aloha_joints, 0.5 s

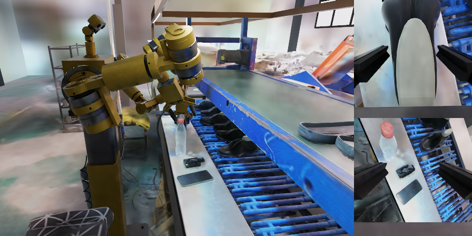R joints 17 62 16 -114 84 93 31, 383 -148 274, 44 32 -84, 87 -38 32, 91. L joints 39 106 -78 -69 32 129 -95, 455 409 27, 8 41 -91, 98 -19 0, 89. Camera 204 -1148 644, 13 93 -34, 99 -14 0
[0.673, 1.853, -1.358, -1.205, 0.555, 2.259, -1.662, 0.98, 0.300, 1.091, 0.271, -1.996, 1.458, 1.632, 0.545, 1.00]

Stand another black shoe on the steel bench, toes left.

[0.633, 1.871, -1.349, -1.204, 0.559, 2.309, -1.663, 1.00, 0.300, 1.091, 0.271, -1.996, 1.458, 1.632, 0.545, 1.00]
